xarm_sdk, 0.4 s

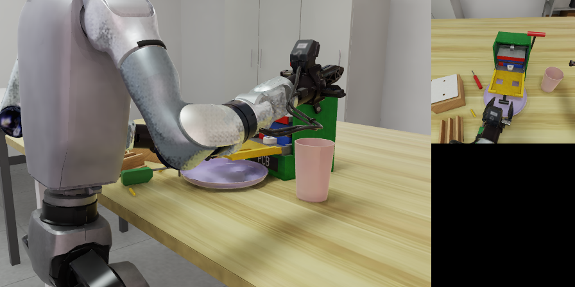R 371 -224 249, 97 -3 25, 4 100 -1, 0. L 249 36 99, 95 -27 -13, 27 96 -1, 61. Camera -265 -676 291, 61 76 -22, 78 -62 0
right.set_servo_cartesian([370.7, -223.6, 249.2, -2.0, 75.3, -4.1])
right.set_gripper_position(0)
left.set_servo_cartesian([249.1, 35.7, 99.3, -174.1, 82.4, 169.9])
left.set_gripper_position(611)

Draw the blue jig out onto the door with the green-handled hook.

right.set_servo_cartesian([370.8, -223.7, 249.4, -2.4, 75.4, -4.5])
left.set_servo_cartesian([241.2, 46.3, 97.3, -174.7, 81.3, 169.8])
left.set_gripper_position(446)
